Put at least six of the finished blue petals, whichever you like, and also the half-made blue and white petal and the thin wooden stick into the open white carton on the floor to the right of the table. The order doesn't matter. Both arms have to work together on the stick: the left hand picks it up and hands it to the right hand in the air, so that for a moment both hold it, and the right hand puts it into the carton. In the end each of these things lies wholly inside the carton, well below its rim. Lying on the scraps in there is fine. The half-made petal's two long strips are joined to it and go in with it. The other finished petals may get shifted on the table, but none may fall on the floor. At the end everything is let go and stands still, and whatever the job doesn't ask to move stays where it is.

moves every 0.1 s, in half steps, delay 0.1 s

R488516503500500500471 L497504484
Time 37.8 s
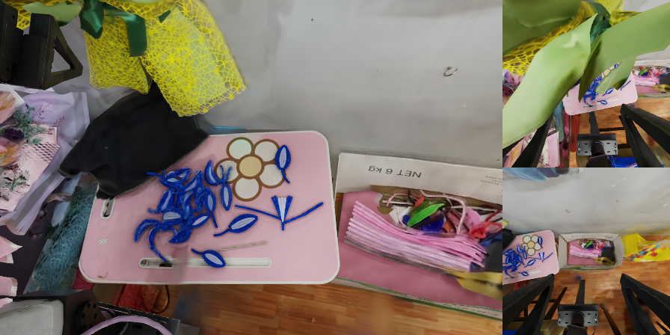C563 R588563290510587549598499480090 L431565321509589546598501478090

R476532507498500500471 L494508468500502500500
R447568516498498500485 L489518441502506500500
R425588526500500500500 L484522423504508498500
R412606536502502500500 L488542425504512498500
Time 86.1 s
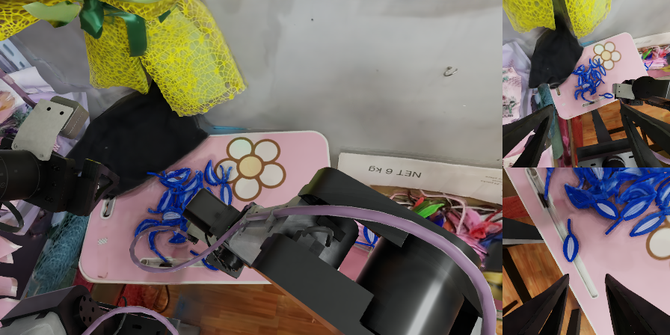C563 R464671288472595512542501591048 L429602304518587545593499463089

R463548478495508486500
R501542486497510486500
R510534496499508488500
R510522498500506492500
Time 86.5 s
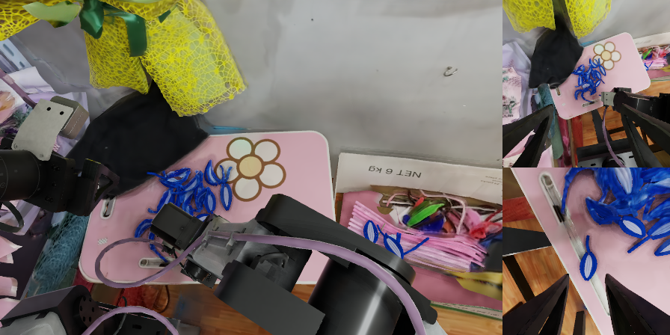C563 R458675285475596509543502590048 L429602304518587545593499463089

R504518502502506494500
R502516504502504496500
R502516504502504496500
R502514502
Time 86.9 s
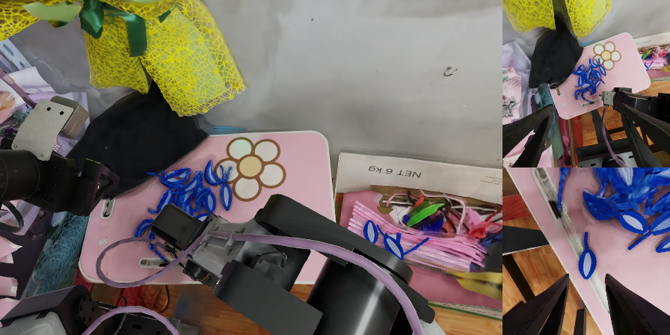C563 R459676285477597510544501590048 L429602304518587545593499463089

R502510500
R500504500
hold
hold
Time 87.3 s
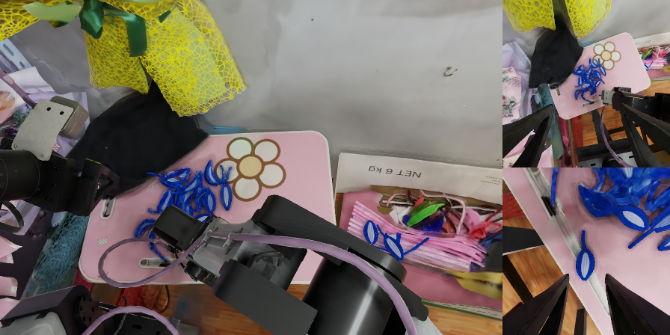C563 R460677286479597510546500589048 L429602304518587545593499463089

hold
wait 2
R498512498500504500500
R496522496500508500500
R496532496500512500500
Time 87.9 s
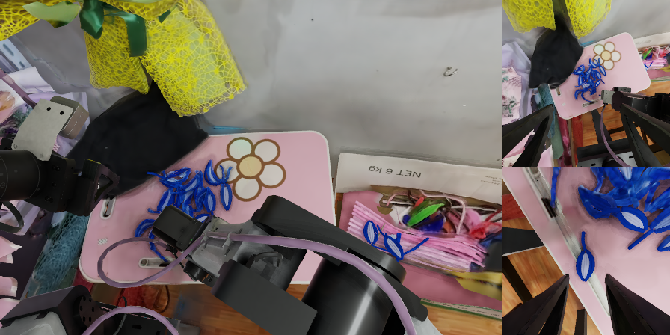C563 R460678285479597511546500589048 L429602304518587545593499463089

R494536496500512502500
R492530502502510504500
R490524508504506504500
R492518508504504504500
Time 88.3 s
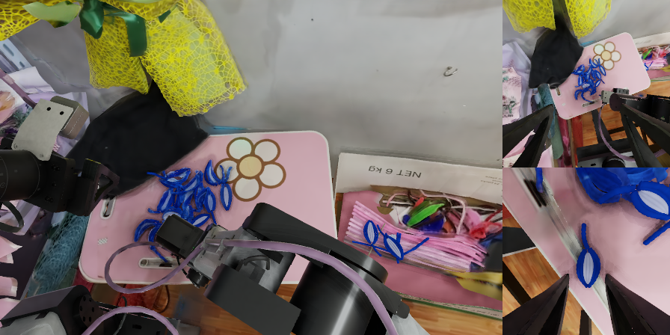C563 R461685284482598510551501586048 L429602304518587545593499463089

R494516506
R502520500500502500500
R508526496
R510530494
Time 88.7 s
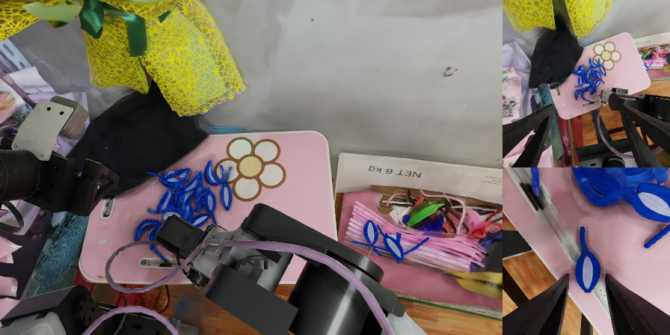C563 R459685284481597511551501586048 L429602304518587545593499463089

R516536493498500496500
R514532493498500496495
R512530495500500498495
R510524494500500498494
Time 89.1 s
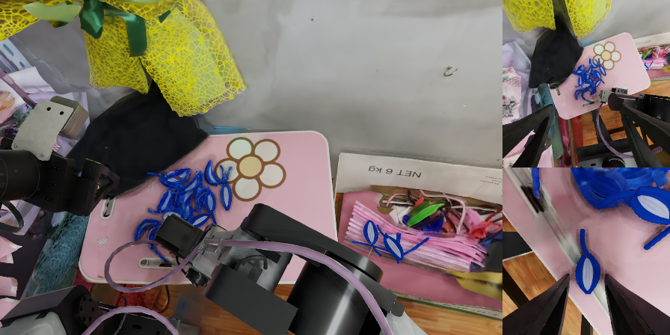C563 R459685285480597511551501586044 L429602304518587545593499463089

R500500500500500500500
hold
hold
hold
